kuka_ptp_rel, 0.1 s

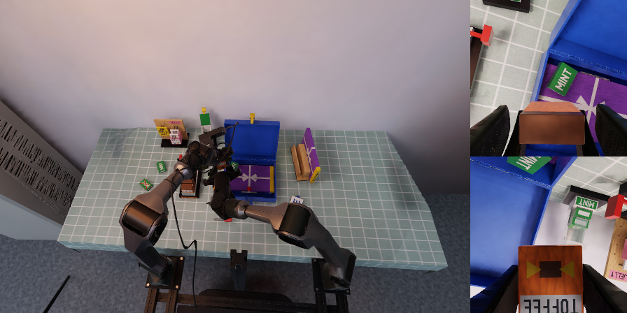R joints 66 125 -85 -85 54 -78, 363 102 142, 91 8 -40, -20 94 -26, 44. L joints -26 97 -75 0 46 -44, 372 112 175, 39 -16 -90, 22 -94 26, 63. Camera -126 20 1053, 50 3 -86, 2 -100 -2

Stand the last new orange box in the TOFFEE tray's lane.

R: GRIP(39.1)
L: PTP_REL {A1 -0.05, A2 0.07, A3 -0.04, A4 0.13, A5 0.00, A6 -0.09}
L: GRIP(63.5)
